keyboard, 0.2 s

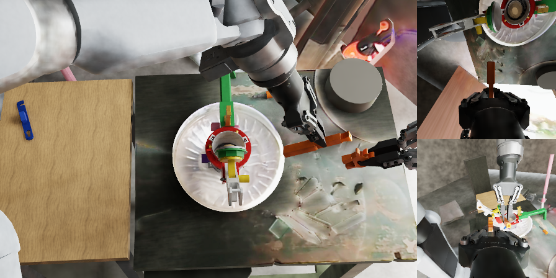R 236 695 304, -85 53 -1, 13 21 97, 12. L 184 738 355, 52 82 -23, 12 20 97, 12. Camera 959, 0 90 44, 100 0 0

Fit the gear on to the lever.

R> x12 L> a2 r3 s11 x12
